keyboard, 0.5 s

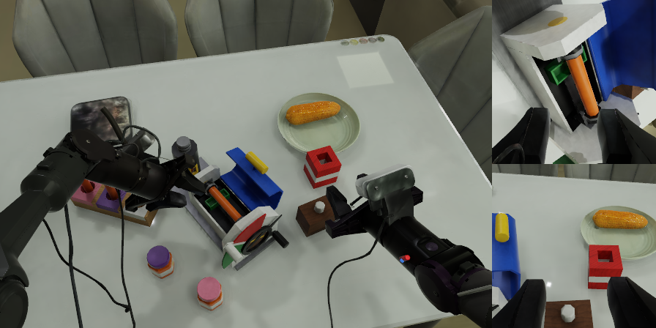R 168 561 349, -35 42 83, 92 0 39, 41. L -104 622 375, 64 75 15, 73 -66 17, 31. Camera 743, 0 82 58, 100 0 0

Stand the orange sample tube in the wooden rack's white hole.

L> d25 f25 s4 k9 q9 j1 x1
